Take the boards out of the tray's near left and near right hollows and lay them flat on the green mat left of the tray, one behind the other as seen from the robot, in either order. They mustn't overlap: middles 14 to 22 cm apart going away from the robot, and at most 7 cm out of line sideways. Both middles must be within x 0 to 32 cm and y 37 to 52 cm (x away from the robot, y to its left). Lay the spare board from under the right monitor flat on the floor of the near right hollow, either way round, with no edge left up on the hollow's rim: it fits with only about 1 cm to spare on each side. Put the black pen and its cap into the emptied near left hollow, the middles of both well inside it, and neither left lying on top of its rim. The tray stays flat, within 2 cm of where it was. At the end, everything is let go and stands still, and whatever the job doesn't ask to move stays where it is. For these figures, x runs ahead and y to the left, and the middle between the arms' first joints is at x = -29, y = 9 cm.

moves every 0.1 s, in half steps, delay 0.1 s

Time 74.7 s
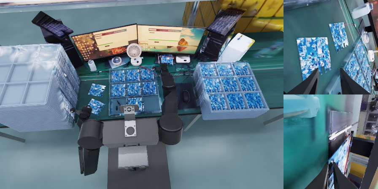C563 R550806488508550587502413550008e546735384 L393784369494561579541429557035e401780262

R487478496511498502493
R490464493520496502494
R489462476524494503494
R482466464526496502500
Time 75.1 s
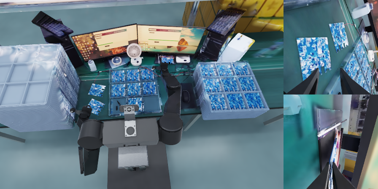C563 R551800487510539592502408539004e555734383 L393784369494561579541429557035e401780262

R473476447523492502500
R470474442524492501500
R476486461513492504500
R482502484500494503498
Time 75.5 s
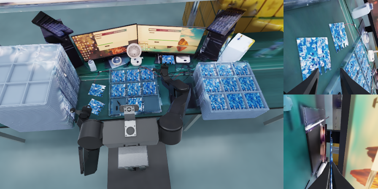C563 R550793479510521597501402521003e567735378 L393784369494561579541429557035e401780262

R489498498
R492494500
R492494500
R492494500
